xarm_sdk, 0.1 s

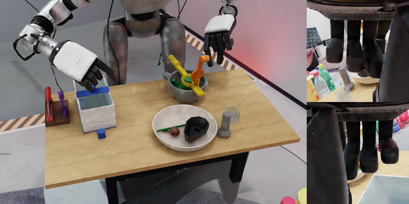R 120 -189 323, -34 55 -76, 78 61 10, 45, tips 6 84 207, -10 179 199, -14 78 131, -32 79 122, -51 87 115. L 76 195 283, 16 -26 -95, -54 78 -31, 46, tips -54 -86 193, -71 -182 185, -50 -79 119, -66 -78 108, -83 -83 96. Camera 949 -281 874, -76 22 -62, 28 96 0
right.set_servo_cartesian([120.1, -189.3, 322.7, 172.6, -39.9, 132.9])
right.set_gripper_position(361)
right.move_thumb(5.8, 83.9, 206.9)
right.move_index(-10.0, 179.0, 199.0)
right.move_middle(-14.3, 78.3, 130.8)
right.move_ring(-31.7, 79.4, 121.8)
right.move_little(-51.5, 87.1, 115.3)
left.set_servo_cartesian([75.5, 194.6, 283.1, -162.1, -0.6, -145.6])
left.set_gripper_position(375)
left.move_thumb(-54.3, -85.6, 192.9)
left.move_index(-71.1, -182.2, 184.6)
left.move_middle(-49.7, -79.3, 119.1)
left.move_ring(-65.6, -78.5, 108.1)
left.move_little(-83.2, -83.2, 95.7)

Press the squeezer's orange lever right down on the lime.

right.set_servo_cartesian([138.3, -163.2, 329.4, 167.0, -41.3, 139.9])
right.set_gripper_position(451)
right.move_thumb(5.7, 84.0, 206.9)
right.move_index(-10.0, 178.9, 199.0)
right.move_middle(-14.3, 78.3, 130.7)
left.set_servo_cartesian([74.5, 199.4, 281.7, -162.4, -0.7, -145.6])
left.set_gripper_position(441)
left.move_thumb(-54.4, -85.8, 193.0)
left.move_index(-71.1, -181.6, 184.7)
left.move_middle(-49.7, -79.3, 119.0)
left.move_ring(-65.6, -78.4, 108.0)
